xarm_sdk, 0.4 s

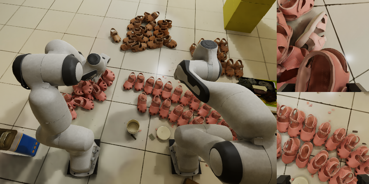R 323 -312 322, -1 -1 -100, 3 -100 1, 78. L 515 234 143, 38 3 -92, 81 -48 32, 56. Camera -182 -6 1109, 48 -1 -88, 0 -100 1
right.set_servo_cartesian([323.2, -312.4, 321.9, 179.5, 0.4, 1.6])
right.set_gripper_position(849)
left.set_servo_cartesian([514.9, 233.8, 143.4, 160.8, -12.2, 63.6])
left.set_gripper_position(610)

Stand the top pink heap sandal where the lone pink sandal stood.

left.set_servo_cartesian([509.2, 238.7, 157.6, 162.2, -12.8, 62.8])
left.set_gripper_position(575)
